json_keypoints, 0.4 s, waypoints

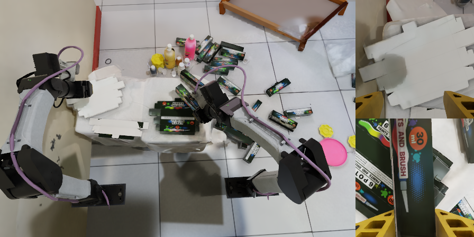R 309 -123 74, 33 25 -91, 58 -81 -2, 32. L 401 358 141, 41 0 -91, 0 -100 0, 59. Camera 33 -8 846, 31 -2 -95, -5 -100 0
{"right": {"points": [269.7, -153.2, 183.7, 294.0, -101.8, 74.9, 323.9, -143.8, 74.0]}, "left": {"points": [350.7, 358.0, 250.4, 400.4, 318.6, 141.1, 400.6, 397.6, 141.3]}}

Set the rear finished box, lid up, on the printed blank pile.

{"right": {"points": [237.8, -112.7, 161.8, 266.6, -65.0, 52.7, 293.3, -106.5, 52.8]}, "left": {"points": [350.7, 358.0, 250.4, 400.4, 318.3, 141.1, 400.6, 398.0, 141.3]}}
